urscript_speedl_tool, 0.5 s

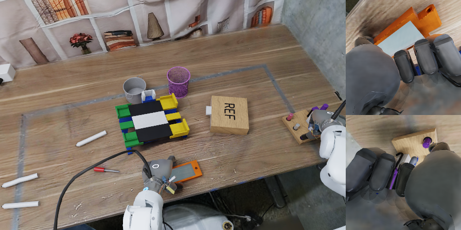R 472 816 472, 3 100 5, -63 6 -77, 30, tips -35 -149 228, -30 -185 228, -10 -145 131, 11 -149 125, 27 -153 115. L 8 865 330, 32 94 11, -32 0 95, 56, tips -35 133 238, -35 201 238, -4 146 139, 19 148 135, 33 153 123. Camera 875, 0 83 55, 100 0 0

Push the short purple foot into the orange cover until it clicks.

speedl(in_tool([0.001, 0.001, 0.035, 0.00, 0.00, 0.00]), a=5) # right
rq_move(169) # right
set_thumb([0.000, 0.000, 0.000]) # right
set_index([0.000, 0.000, 0.000]) # right
set_middle([0.000, 0.000, 0.000]) # right
set_ring([0.000, 0.000, 0.000]) # right
set_little([0.000, 0.000, 0.000]) # right
speedl(in_tool([0.000, 0.000, 0.000, 0.00, 0.00, 0.00]), a=5) # left
rq_move(219) # left
set_thumb([0.000, 0.000, 0.000]) # left
set_index([0.000, 0.000, 0.000]) # left
set_middle([0.000, 0.000, 0.000]) # left
set_ring([0.000, 0.000, 0.000]) # left
set_little([0.000, 0.000, 0.000]) # left
